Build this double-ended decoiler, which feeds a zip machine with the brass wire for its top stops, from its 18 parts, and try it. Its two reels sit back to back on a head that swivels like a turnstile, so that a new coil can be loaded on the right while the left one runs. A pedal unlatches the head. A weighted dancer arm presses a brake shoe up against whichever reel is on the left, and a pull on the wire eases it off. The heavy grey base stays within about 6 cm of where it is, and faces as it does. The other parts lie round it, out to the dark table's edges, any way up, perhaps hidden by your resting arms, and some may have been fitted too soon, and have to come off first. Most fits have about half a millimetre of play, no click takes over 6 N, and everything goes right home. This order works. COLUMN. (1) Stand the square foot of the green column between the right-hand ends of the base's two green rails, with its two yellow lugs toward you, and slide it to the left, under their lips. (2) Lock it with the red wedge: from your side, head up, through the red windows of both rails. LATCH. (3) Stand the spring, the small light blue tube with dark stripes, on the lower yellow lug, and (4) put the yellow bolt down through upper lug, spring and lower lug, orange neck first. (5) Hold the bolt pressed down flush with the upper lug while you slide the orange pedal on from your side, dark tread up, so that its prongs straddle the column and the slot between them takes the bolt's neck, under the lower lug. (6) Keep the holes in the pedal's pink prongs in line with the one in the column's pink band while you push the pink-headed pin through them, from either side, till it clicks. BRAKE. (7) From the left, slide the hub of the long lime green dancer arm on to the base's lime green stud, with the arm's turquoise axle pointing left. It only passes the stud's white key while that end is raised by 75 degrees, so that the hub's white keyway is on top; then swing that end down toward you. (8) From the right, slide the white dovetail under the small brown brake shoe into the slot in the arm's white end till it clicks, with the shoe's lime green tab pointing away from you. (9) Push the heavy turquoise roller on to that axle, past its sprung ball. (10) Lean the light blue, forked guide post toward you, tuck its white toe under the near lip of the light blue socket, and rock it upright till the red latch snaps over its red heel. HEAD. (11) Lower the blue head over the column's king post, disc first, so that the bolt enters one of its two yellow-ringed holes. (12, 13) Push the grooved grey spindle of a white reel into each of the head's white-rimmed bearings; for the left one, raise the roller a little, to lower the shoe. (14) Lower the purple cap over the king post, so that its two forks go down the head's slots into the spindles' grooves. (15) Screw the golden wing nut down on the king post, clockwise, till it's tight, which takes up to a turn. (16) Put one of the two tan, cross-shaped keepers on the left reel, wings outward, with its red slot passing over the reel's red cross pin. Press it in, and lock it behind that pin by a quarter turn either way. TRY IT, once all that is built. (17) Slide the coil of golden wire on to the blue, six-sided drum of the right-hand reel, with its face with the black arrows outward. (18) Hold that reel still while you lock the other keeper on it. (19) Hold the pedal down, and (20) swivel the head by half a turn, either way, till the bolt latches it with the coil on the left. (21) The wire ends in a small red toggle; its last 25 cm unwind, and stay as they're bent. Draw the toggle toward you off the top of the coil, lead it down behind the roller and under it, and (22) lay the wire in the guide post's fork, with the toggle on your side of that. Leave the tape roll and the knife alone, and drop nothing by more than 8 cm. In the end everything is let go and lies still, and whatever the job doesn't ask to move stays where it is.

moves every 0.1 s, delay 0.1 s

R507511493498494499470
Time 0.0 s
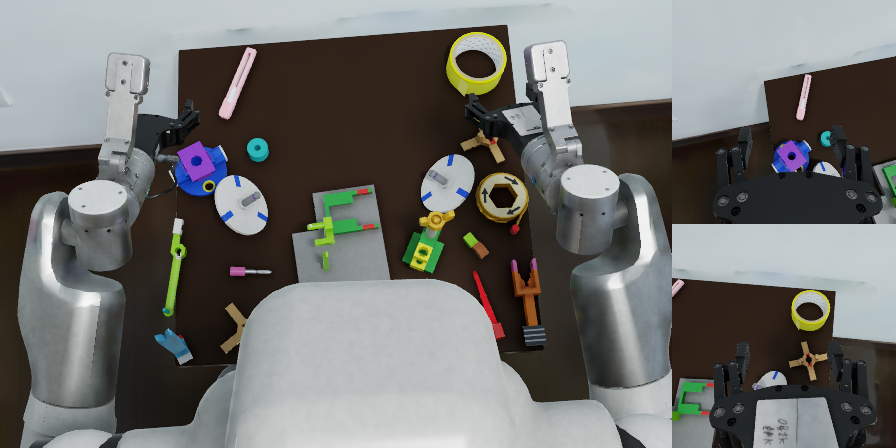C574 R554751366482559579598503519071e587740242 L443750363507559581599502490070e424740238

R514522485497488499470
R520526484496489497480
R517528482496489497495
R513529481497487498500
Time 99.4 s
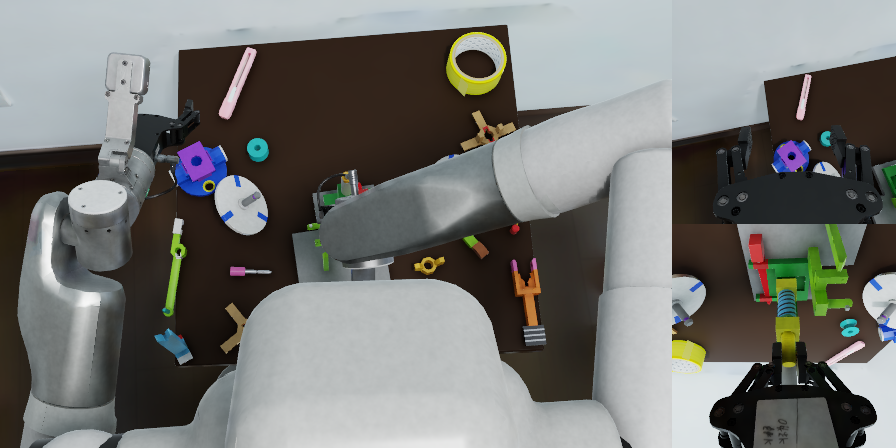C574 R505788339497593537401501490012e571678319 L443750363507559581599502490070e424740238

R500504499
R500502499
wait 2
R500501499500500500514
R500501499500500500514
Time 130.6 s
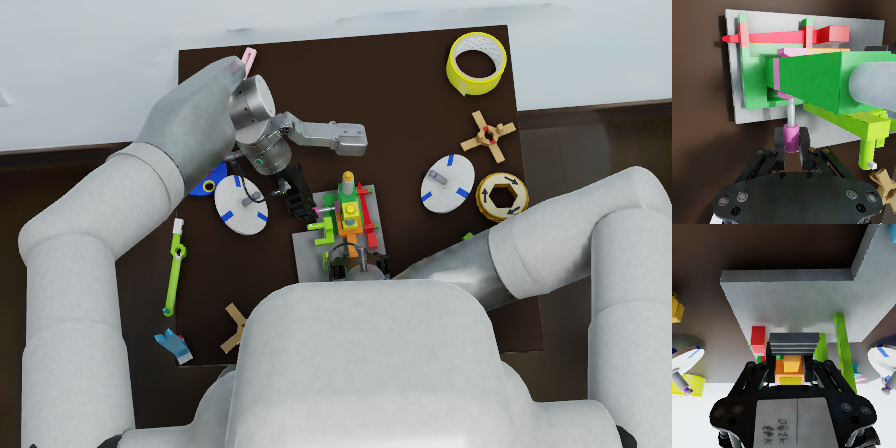C574 R508812328495587549401501488023e574708310 L491812345535590473513467406012e434710305

R499498502 L511497502
R499499502 L510497501
L510497501
L512497502
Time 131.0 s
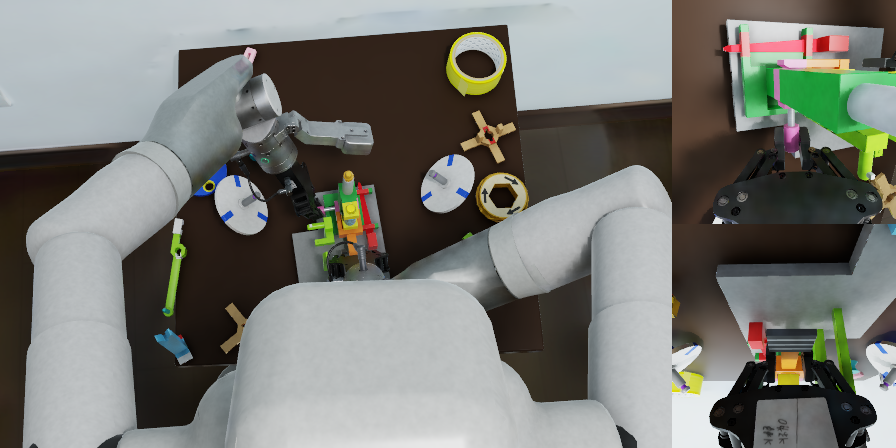C574 R507812329494587549401500488023e574708310 L493812345535590473514467407012e435710305

L513497502
L500500500500500500490
hold
hold
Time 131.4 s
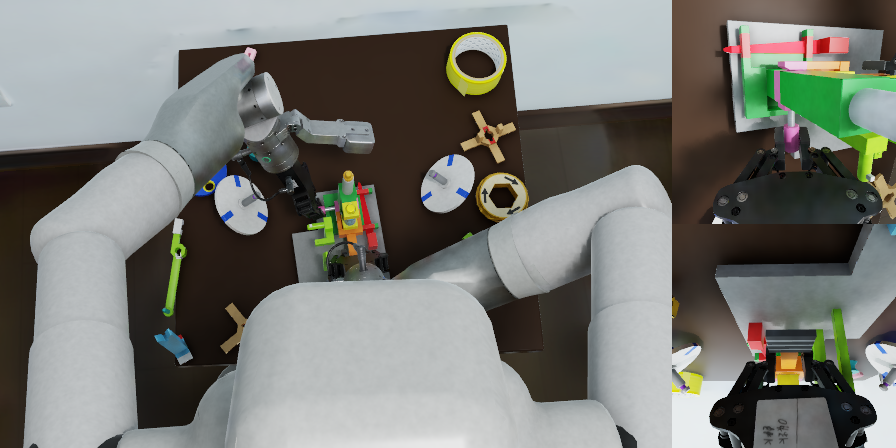C574 R507812329494587549401500488023e574708310 L493812345535590473514466407012e436710305

hold
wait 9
L501500500500500500514
L501500500500500500513
L501500500500500500511
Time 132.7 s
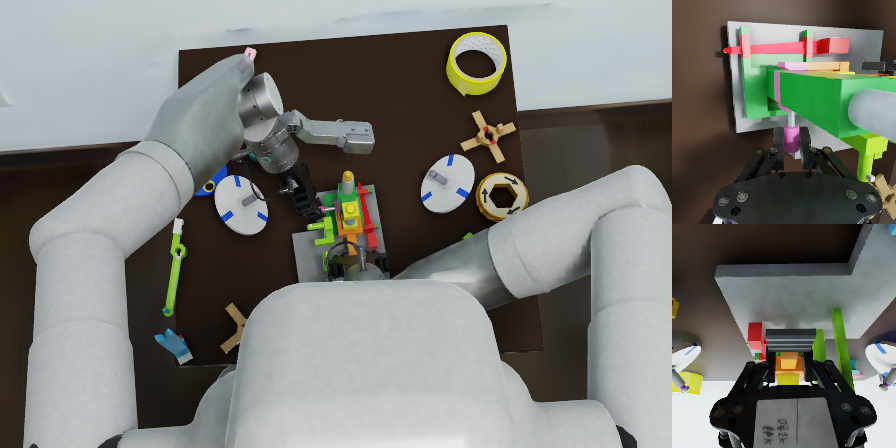C574 R507812329494587549401500488023e574708310 L493812345535590473514467407018e436710305

hold
hold
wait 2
L490503498
L483505496
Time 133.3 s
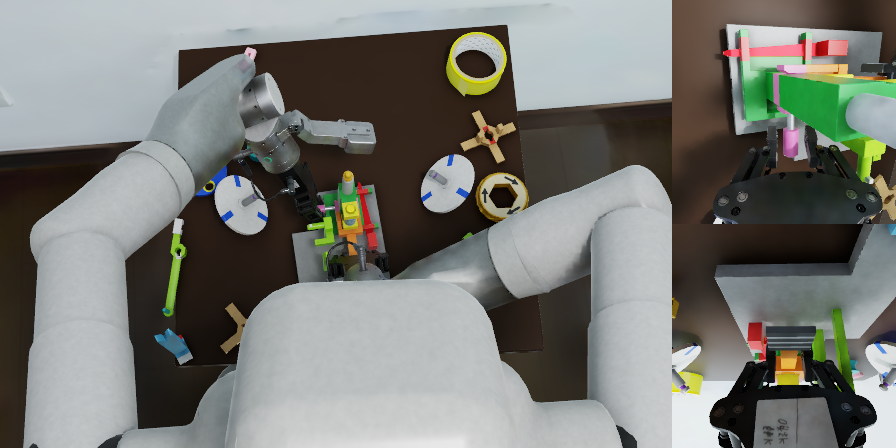C574 R507812329494587549401500488023e574708310 L493811345535590473514467407024e436710305

L481506496
L489504496
L496502498499500500475
L498501498499500500475
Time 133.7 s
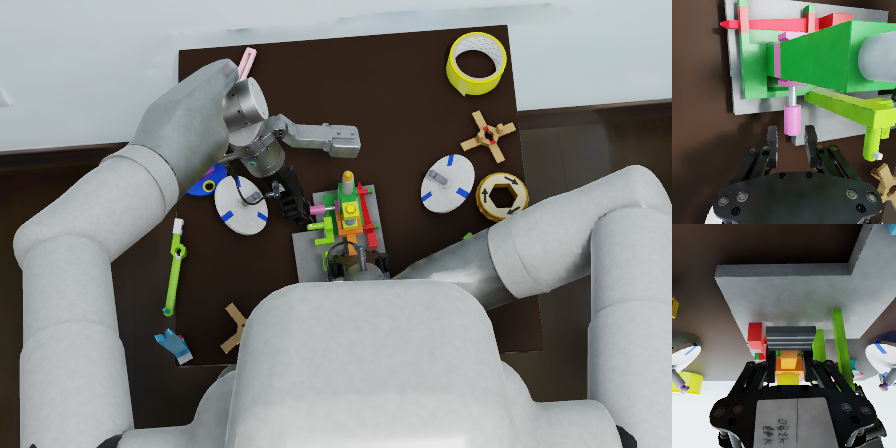C574 R507812329494587549401500488023e574708310 L488813344535590473514467407019e432710304

L499502498500500501487
hold
hold
hold
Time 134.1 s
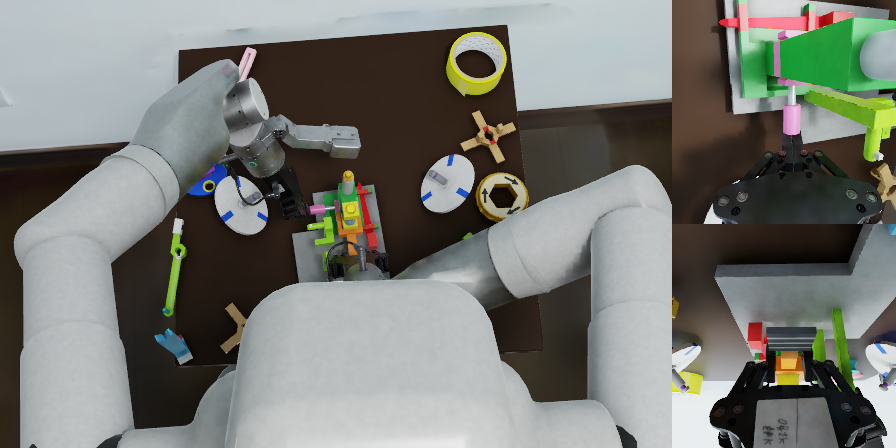C574 R507812329494587549401500488023e574708310 L488813344534590473514467407000e432710304

L502501499
L505500500
L507500500
L509500500
L509500501
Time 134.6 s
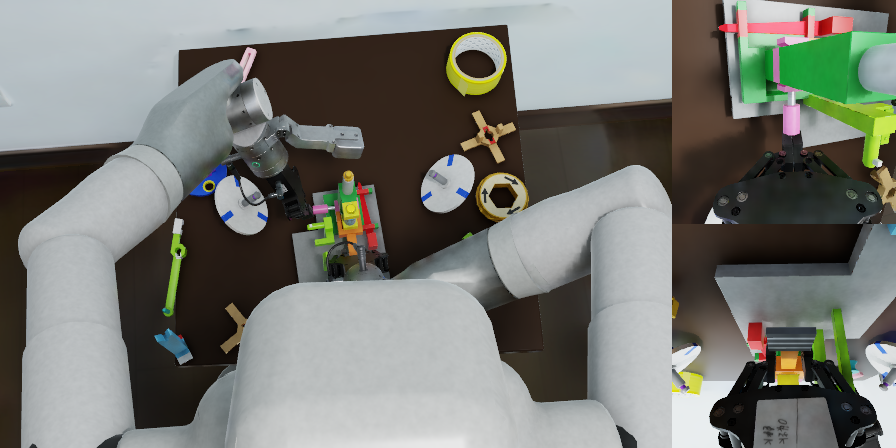C574 R507812329494587549401500488023e574708310 L489813344534590473514467407000e433710304

L509500501
L509500501
L509500500
L506500500
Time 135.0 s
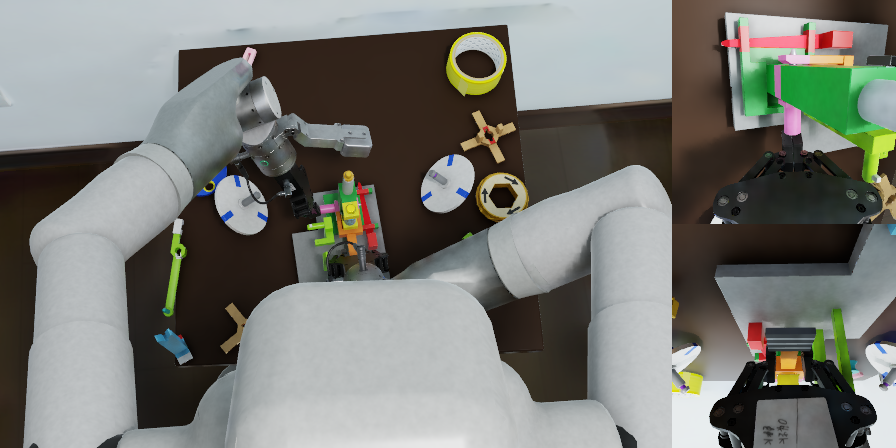C574 R507812329494587549401500488023e574708310 L492813344534590473515467407000e436710305

L506499500
L506498499
L506498499
L506498500
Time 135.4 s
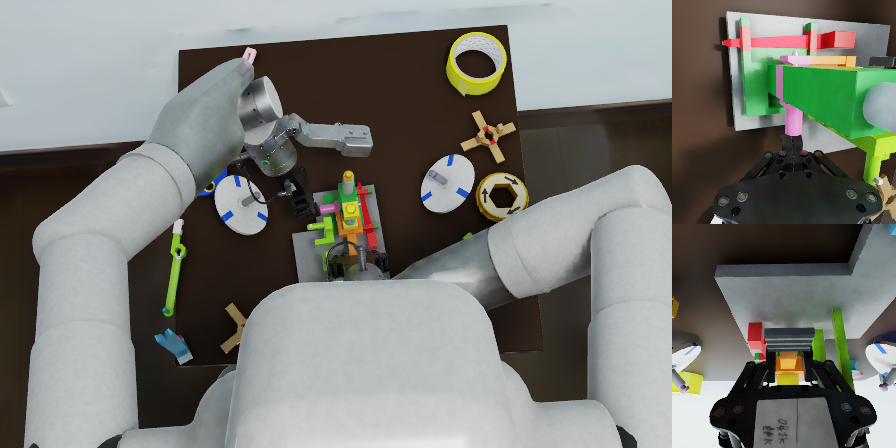C574 R507812329494587549401500488023e574708310 L492814344534590473515467407000e436710305

L506498500
L506498500
L506498499
L494491499500501498526
L483484498500501498526
R501494496 L474480494501499499520
R501487492 L473480488501498499505
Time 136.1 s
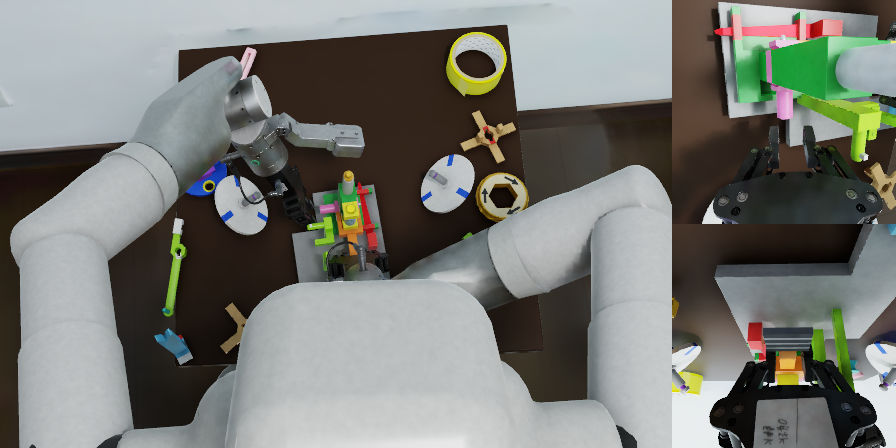C574 R507811328494587549401500488023e574707310 L488810343535590473514466407023e429709304

R501484491 L474480484501499499500
R500490494 L483486490
R507487496 L482487490502499498500
R514481496e511481506 L478485486503498497500
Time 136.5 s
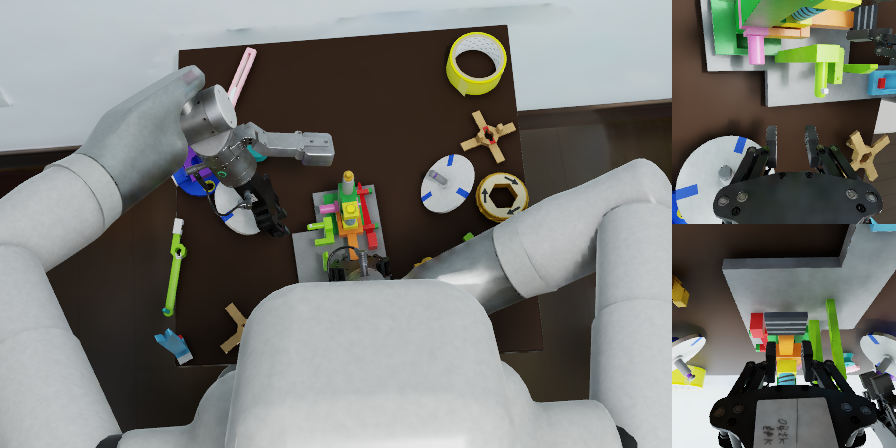C574 R508806325494587549401500488023e576705311 L479803337536589474514467407025e414704299

R517478497e514477506 L471484483503497498500
R511485499 L482489488
R517489503 L483490487503498498500
R526488506 L478487484504498496500
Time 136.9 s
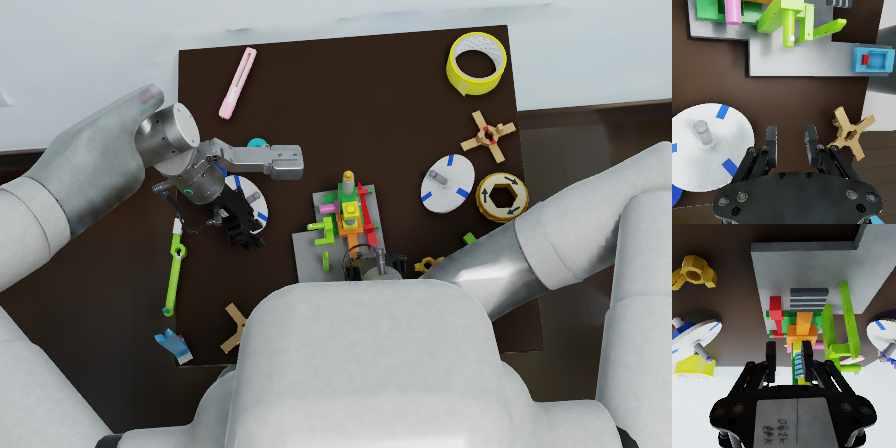C574 R514799325494587549401500488023e582697312 L470798331540589480516471406025e399700289

R531487509 L471486480504497496500
R520491506 L481491487503497498500
R520491506 L482492486503497497500
R525488506 L478490483504497495500
